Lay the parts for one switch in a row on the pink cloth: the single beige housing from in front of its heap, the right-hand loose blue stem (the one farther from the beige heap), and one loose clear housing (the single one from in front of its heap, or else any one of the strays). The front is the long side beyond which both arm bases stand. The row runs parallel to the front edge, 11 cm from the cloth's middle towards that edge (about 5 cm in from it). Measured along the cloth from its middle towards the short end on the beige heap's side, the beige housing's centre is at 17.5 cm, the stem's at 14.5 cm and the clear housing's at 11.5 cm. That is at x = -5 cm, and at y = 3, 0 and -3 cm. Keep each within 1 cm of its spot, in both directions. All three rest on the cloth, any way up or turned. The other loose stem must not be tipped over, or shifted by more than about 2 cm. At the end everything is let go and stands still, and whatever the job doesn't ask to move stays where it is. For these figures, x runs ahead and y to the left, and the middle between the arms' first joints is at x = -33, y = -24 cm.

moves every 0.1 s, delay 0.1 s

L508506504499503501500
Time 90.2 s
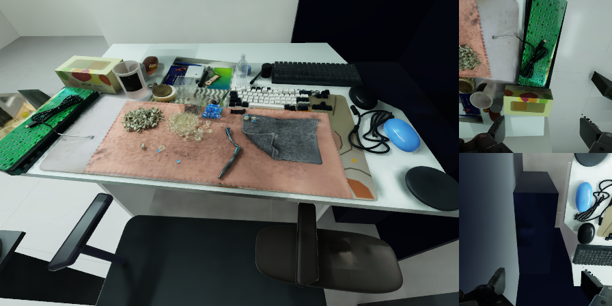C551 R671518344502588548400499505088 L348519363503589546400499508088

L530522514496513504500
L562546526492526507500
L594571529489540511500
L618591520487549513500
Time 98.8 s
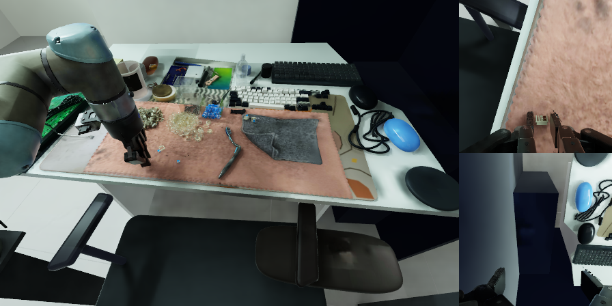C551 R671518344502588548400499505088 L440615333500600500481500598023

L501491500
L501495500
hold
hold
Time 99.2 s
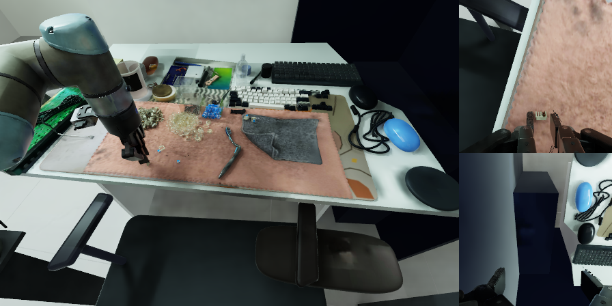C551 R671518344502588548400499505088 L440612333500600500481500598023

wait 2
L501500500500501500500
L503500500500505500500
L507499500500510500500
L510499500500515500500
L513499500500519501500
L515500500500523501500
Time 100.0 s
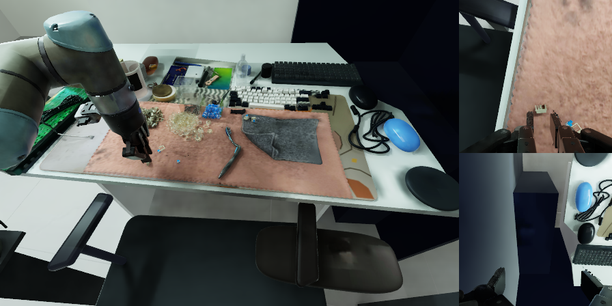C551 R671518344502588548400499505088 L443612333500600500494500600023

L518499500500527500500
L518499499500529500500
L519499499500530500500
L520499499500531500500
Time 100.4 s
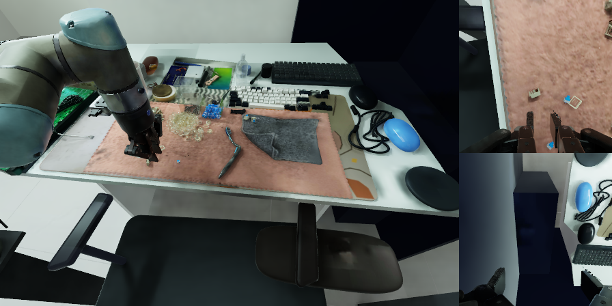C551 R671518344502588548400499505088 L448611334500600500523500597023

L520499499500531500500
L519499499500530500500
L518500498500528501500
L517500499500526500500
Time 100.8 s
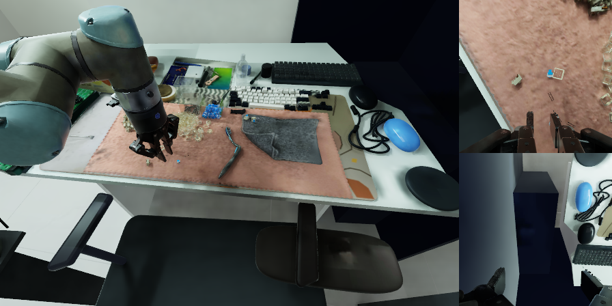C551 R671518344502588548400499505088 L456610333500600500561500579023

L515500498500523500500
L512501499500519500500
L509501499500514500500
L506501499500509501500
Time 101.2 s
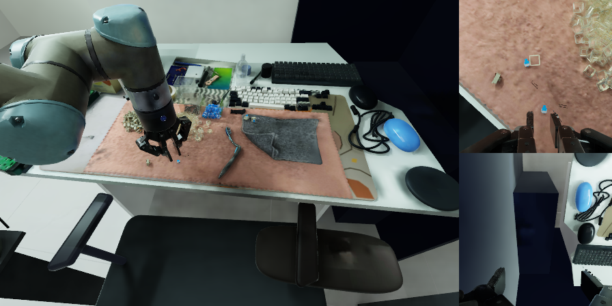C551 R671518344502588548400499505088 L461610333500600500580500560023

L502501499500504500500
hold
hold
hold
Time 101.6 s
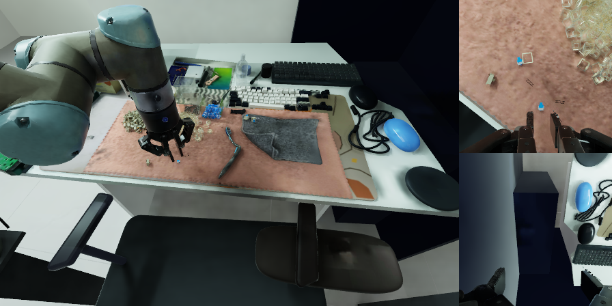C551 R671518344502588548400499505088 L462610333500600500583500555023

hold
L499506501500505501495
L499511502500510500495
L499510502500509500495
L499510502501509500500
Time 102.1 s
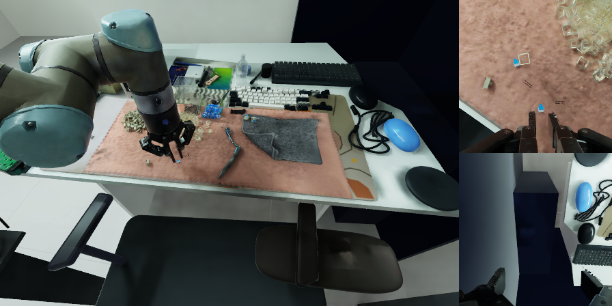C551 R671518344502588548400499505088 L462612333500600500586500551018

L499510501500509501500
L499511501500509501500
L499509500500505500500
L500508501
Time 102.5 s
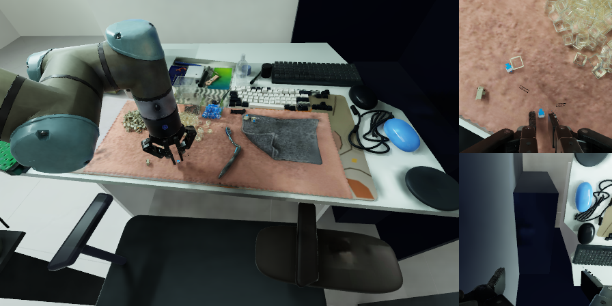C551 R671518344502588548400499505088 L462615333500600500592500540018

L499510500
L500509500
L499507500
L500504500500500500483
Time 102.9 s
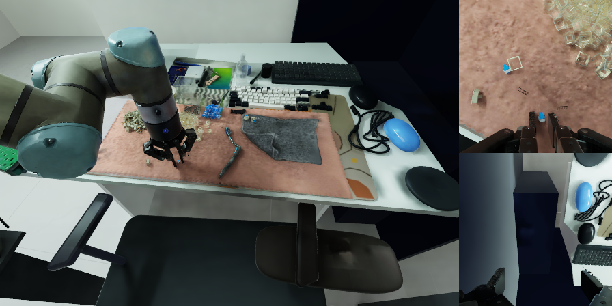C551 R671518344502588548400499505088 L462618333500600500592500539018

L500502500500500500483
L500501500500500500484
L499501500500500501493
L499501500500500501493
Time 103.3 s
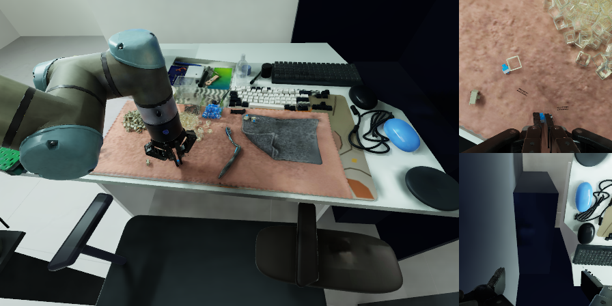C551 R671518344502588548400499505088 L462619333501600500592499539008

L500501500500500501493
hold
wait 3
L500495500
L500489500
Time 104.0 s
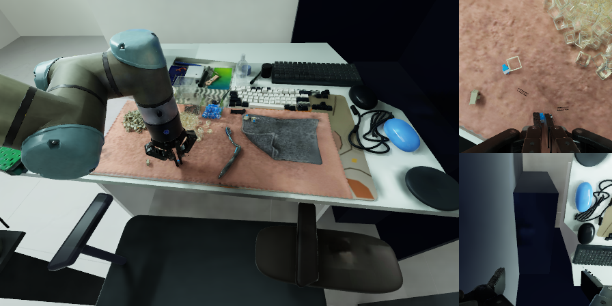C551 R671518344502588548400499505088 L462619334500600500592500539008

L500483500
L501482500
L501488500
L501494500
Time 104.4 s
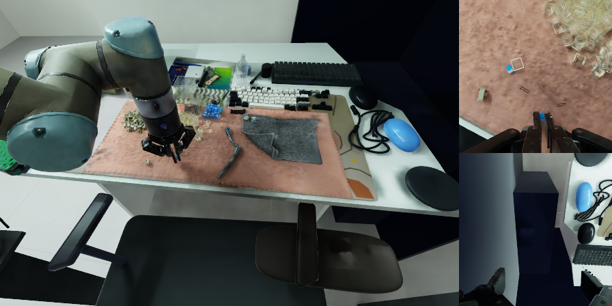C551 R671518344502588548400499505088 L461614333499600500592501539008

hold
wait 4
L496500500500496500493
L486500499500488500493
L474500497500477500493
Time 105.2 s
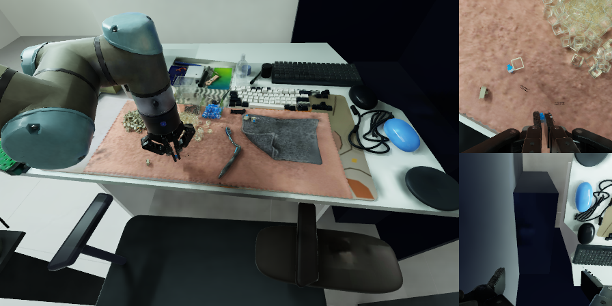C551 R671518344502588548400499505088 L462613333500600500592500540008

L467500497500471500493
L468500497500471500493
L476501498500479500493
L487501499500490500493
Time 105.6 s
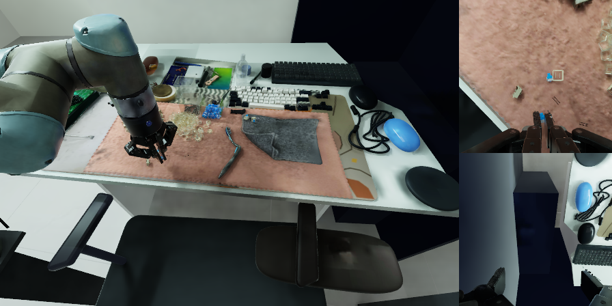C551 R671518344502588548400499505088 L451613332500600500573500569008

L496501500
hold
hold
hold
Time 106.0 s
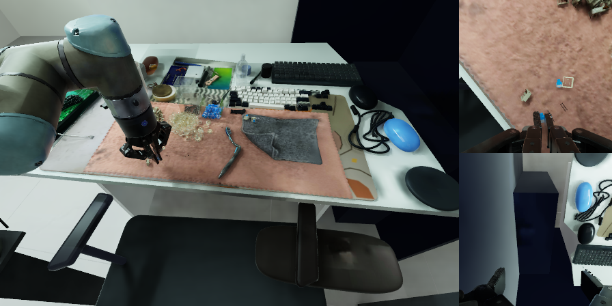C551 R671518344502588548400499505088 L449613332500600500569500572008

L499505500
L499508500
L499512500
L499511500
L499508500
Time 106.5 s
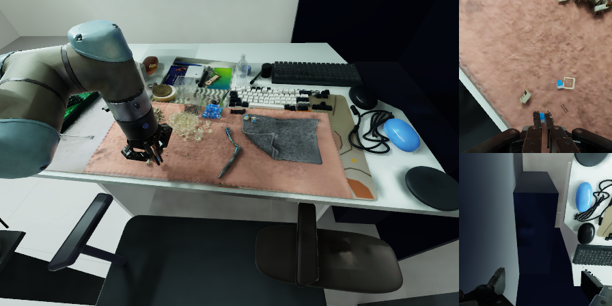C551 R671518344502588548400499505088 L449615332500600500569500572007

L499507499
L499508499
L499508499
L499505500500500500518
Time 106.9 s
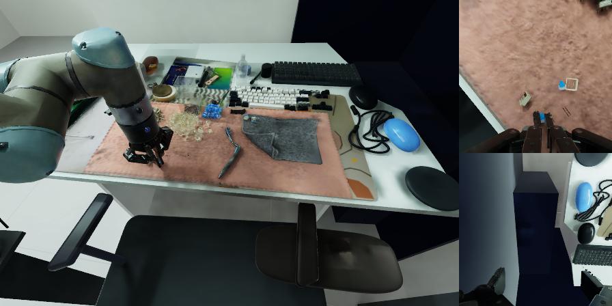C551 R671518344502588548400499505088 L449618332500600500569500572007

L499502500500500500518
L499502500500500500518
L499501500499500500508
hold
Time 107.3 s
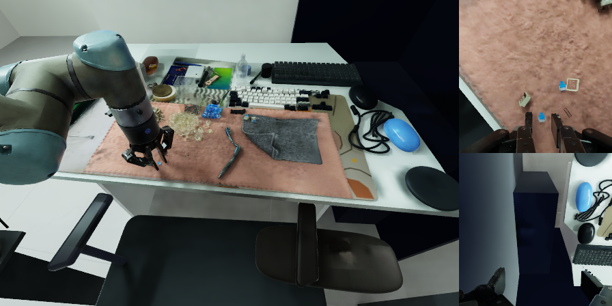C551 R671518344502588548400499505088 L449618332500600500569500572025

hold
hold
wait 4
L500496499
L500492500
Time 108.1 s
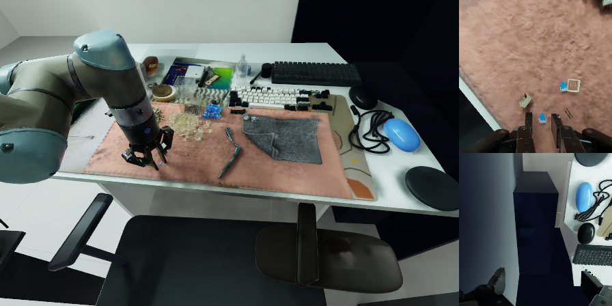C551 R671518344502588548400499505088 L449618332500600500569500572025

L500488500
L501488500
L501488500
L501488500
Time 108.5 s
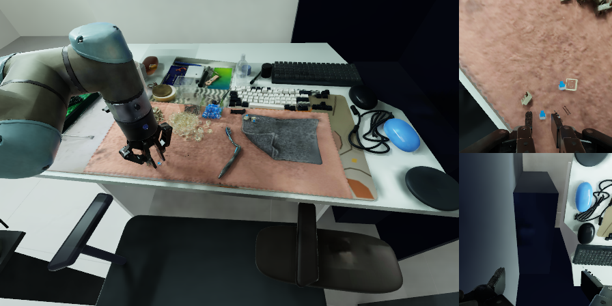C551 R671518344502588548400499505088 L448615332500600500569501572025

L501492500
L500496500
hold
hold
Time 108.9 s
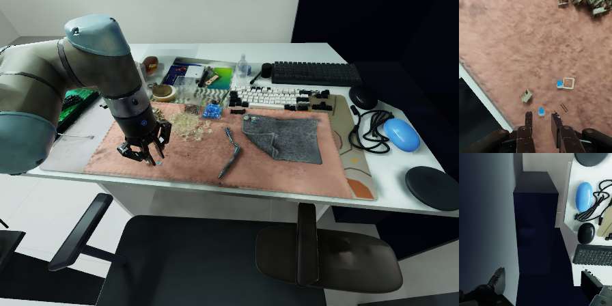C551 R671518344502588548400499505088 L449613332500600500569500572025

L500499500501499500500
L500499501501495500500
L500499503500490500500
L501499505500485500500
L501499507500481500500
L501499508500478500500
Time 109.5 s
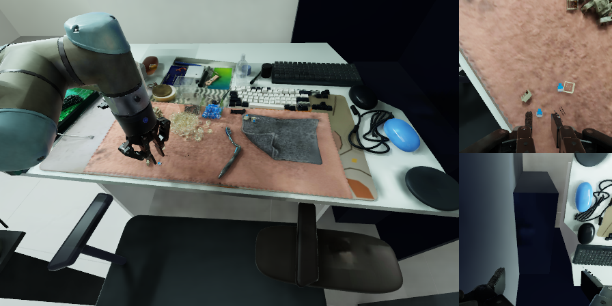C551 R671518344502588548400499505088 L449612333500600500559500581025

L500499510500474500500
L500499511500471500500
L500499512500469500500
L500499512500468500500
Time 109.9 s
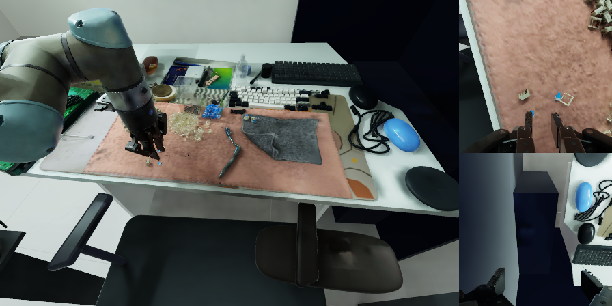C551 R671518344502588548400499505088 L449612337500600500530500595025

L500498512500467500500
L500499512500466500500
L499499513500467500500
L499499513500468500500
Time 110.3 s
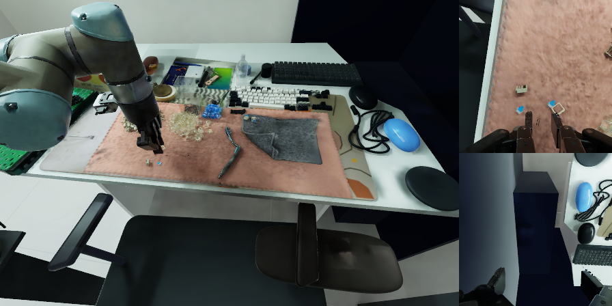C551 R671518344502588548400499505088 L449611341500600500489500599025

L499498512500470500500
L499499511500471500500
L499499510500474500500
L500500509500478500500
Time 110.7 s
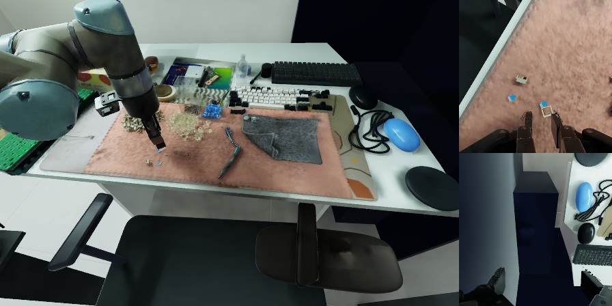C551 R671518344502588548400499505088 L449611345500600500457500590025

L500499507500482500500
L499500505500486501500
L499500503500491501500
L500500502500496500500
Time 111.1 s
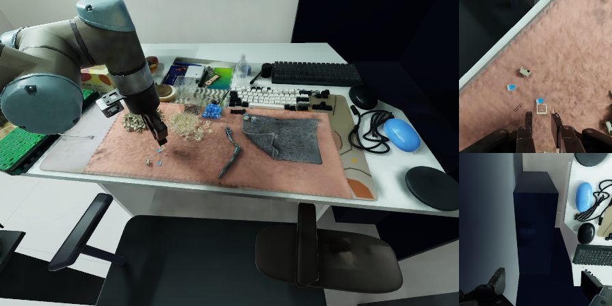C551 R671518344502588548400499505088 L448610348500600500435500576025

hold
hold
hold
hold
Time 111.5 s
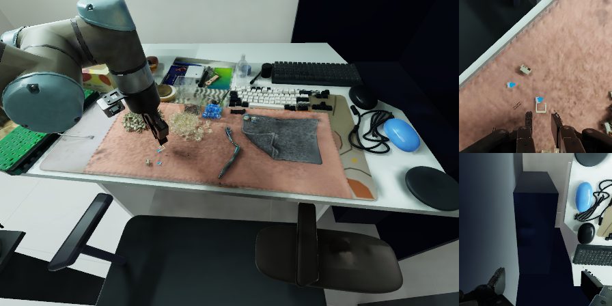C551 R671518344502588548400499505088 L449610348500600500433500575025

L499506500
L499511500
L499510500
L500509500
L500510500
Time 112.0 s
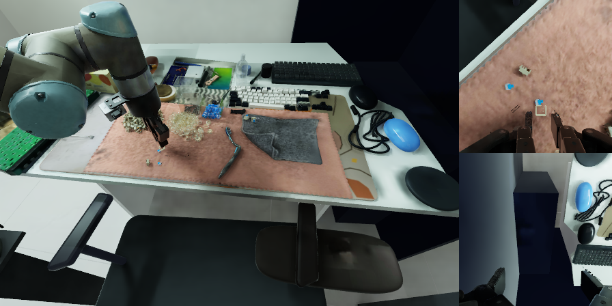C551 R671518344502588548400499505088 L448613348500600500433500575025

L500511500
L499509500
L500508500
L499509499
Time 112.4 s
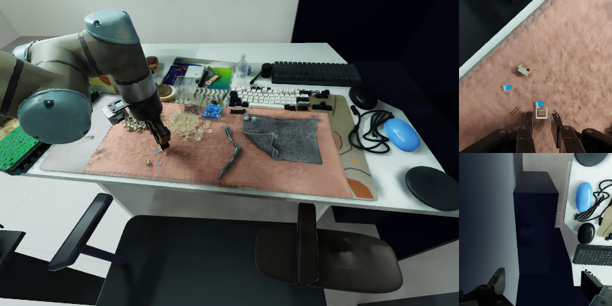C551 R671518344502588548400499505088 L448616348500600500433500575025

L500509499
L500506499
L500503500500501501475
L500501500500501501475
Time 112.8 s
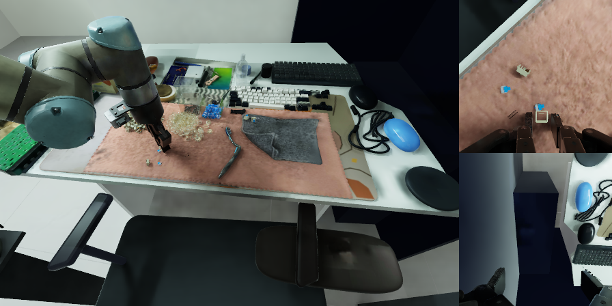C551 R671518344502588548400499505088 L448618348500600500433500575025

L500501500500501500476
L501501499500500500488
L501501499500500500488
L500501499500500500488
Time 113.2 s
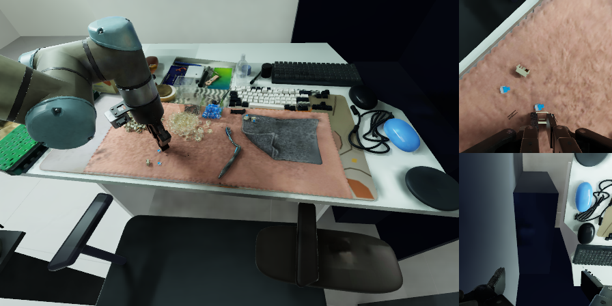C551 R671518344502588548400499505088 L448619348500600500434500575013

hold
hold
hold
hold
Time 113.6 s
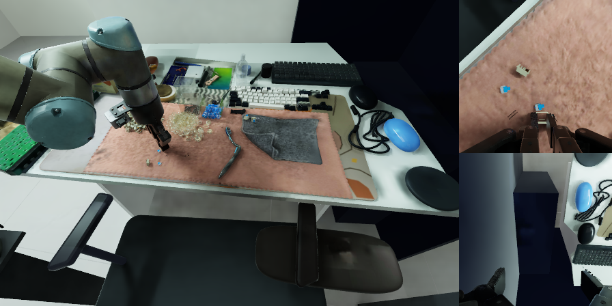C551 R671518344502588548400499505088 L448619348501600500434500575013

L500494499
L500488499
L500483500
L501483500
L501489500
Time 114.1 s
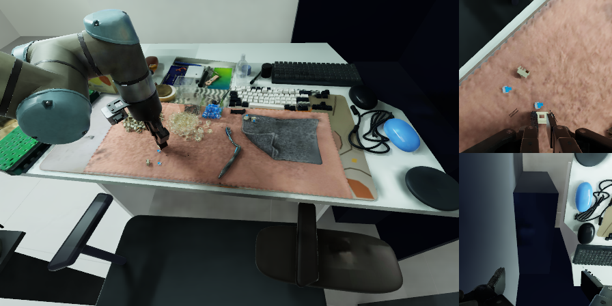C551 R671518344502588548400499505088 L448616348500600500434500575013

L502494500
L502498501
L502499501
L501499500
hold
L502499499500502500490
L504499496500507500490
L507499491500515500490
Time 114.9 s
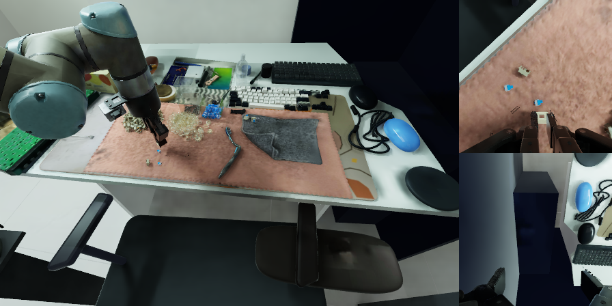C551 R671518344502588548400499505088 L448613348500600500434500575013

L510499485500523500490
L511500481500529500490
L512500479500532500490
L512500479500534500490
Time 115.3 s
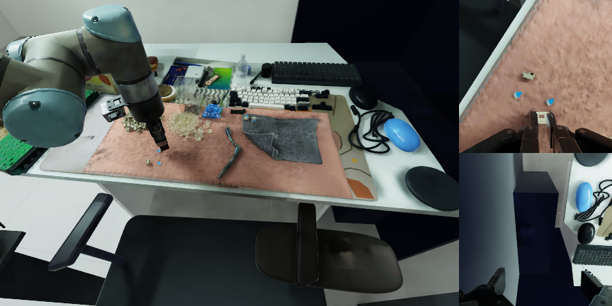C551 R671518344502588548400499505088 L451613343500600500459500591013

L513499478500534500490
L511499479500532500490
L509499481500527500490
L507499486500521500490
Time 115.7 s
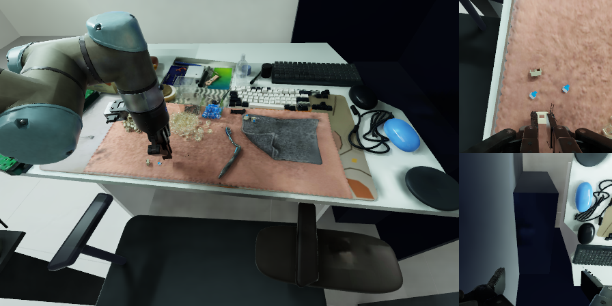C551 R671518344502588548400499505088 L456613335500600500498500600013

L504500491500514500490
L502500496500507500490
hold
hold
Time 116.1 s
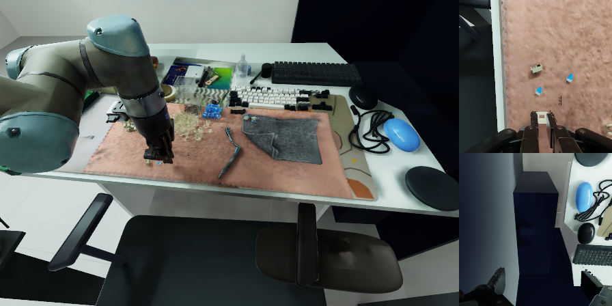C551 R671518344502588548400499505088 L457613332500600500515500599013

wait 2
L501503500
L501507500
L500510500
L499511499
L499508499
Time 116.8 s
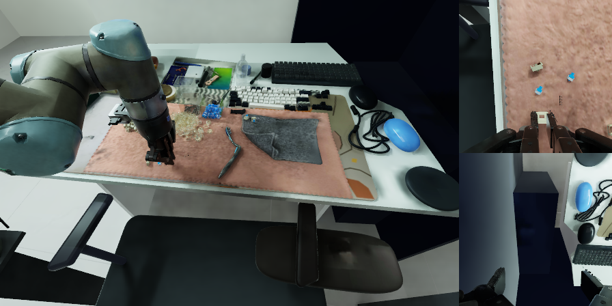C551 R671518344502588548400499505088 L457615332500600500515500599013

L500508500
L499508500
L499508500
L499505500500500500514
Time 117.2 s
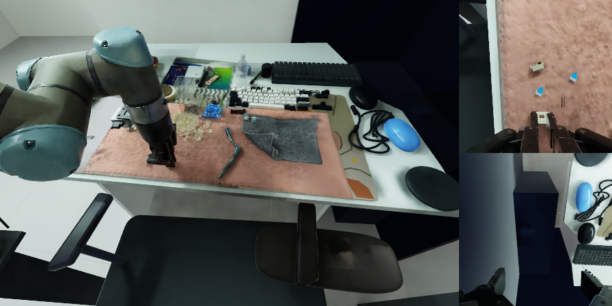C551 R671518344502588548400499505088 L457618332500600500515500599013

L500502500500500500508
L499501500500500500508
hold
hold
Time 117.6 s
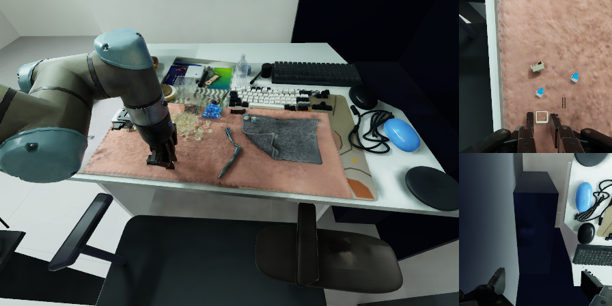C551 R671518344502588548400499505088 L457618332500600500515500599023

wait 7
L500497500
L500493500
L500489500500500500509
L501487501500500500509
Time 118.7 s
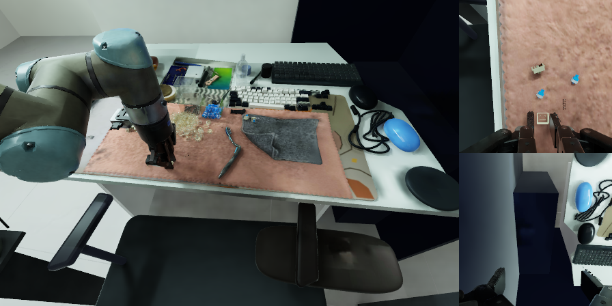C551 R671518344502588548400499505088 L457617332500600500515500599022

L501487501500500500509
L501487501
L501492500
L501496500
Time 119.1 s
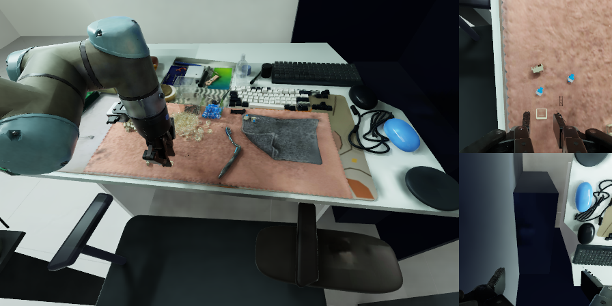C551 R671518344502588548400499505088 L457613332500600500515500599031

hold
hold
L502486500
L502458500
L501431499
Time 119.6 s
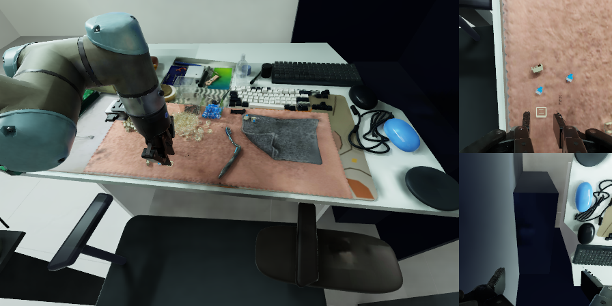C551 R671518344502588548400499505088 L457610332500600500515500599031

L498434498
L498463498
L499489499
hold
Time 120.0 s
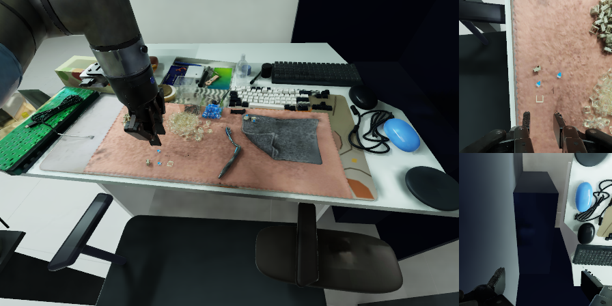C551 R671518344502588548400499505088 L456592332500600500515500599031

hold
hold
hold
hold
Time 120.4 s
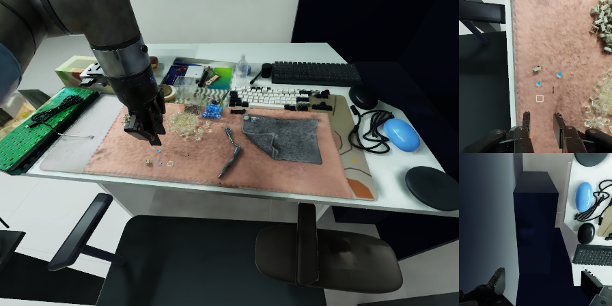C551 R671518344502588548400499505088 L456591332500600500515500599031

hold
hold
hold
hold
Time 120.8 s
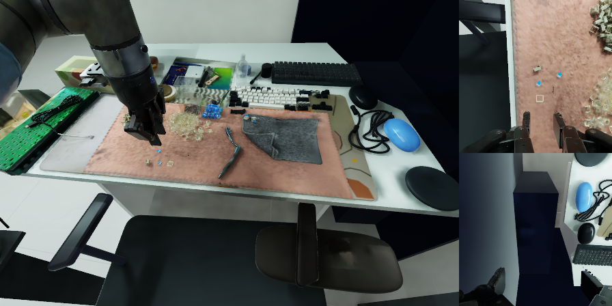C551 R671518344502588548400499505088 L456591332500600500515500599031

hold
hold
hold
hold
